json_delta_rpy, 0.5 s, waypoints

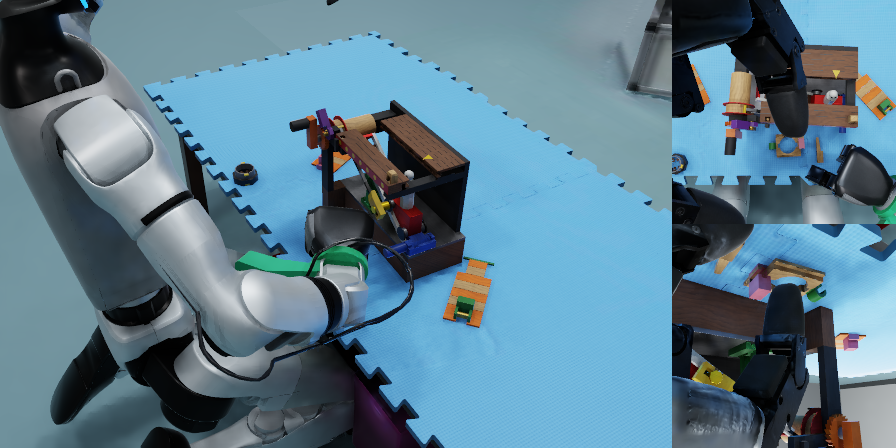R 238 -85 49, 13 42 -90, 29 85 44, 31, tips 6 67 126, 2 107 119, -42 46 51. L 285 -8 398, -63 -40 -67, -76 51 41, 50, tips -8 -57 130, -9 -116 125, -46 -48 60. Camera -94 -681 655, 41 67 -62, 85 -53 0

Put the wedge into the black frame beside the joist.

{"right": {"position": {"x": 25.2, "y": -11.1, "z": -15.2}, "rotation": {"roll": -18.2, "pitch": -13.9, "yaw": 14.5}, "grip": 0.29, "index": {"index_x": -0.1, "index_y": 0.6, "index_z": 0.1}, "middle": {"middle_x": 0.0, "middle_y": 0.0, "middle_z": -0.1}}, "left": {"position": {"x": 1.8, "y": 1.2, "z": 0.1}, "rotation": {"roll": 0.2, "pitch": -0.1, "yaw": 0.5}, "grip": 0.60, "thumb": {"thumb_x": 0.2, "thumb_y": -0.8, "thumb_z": -0.1}}}
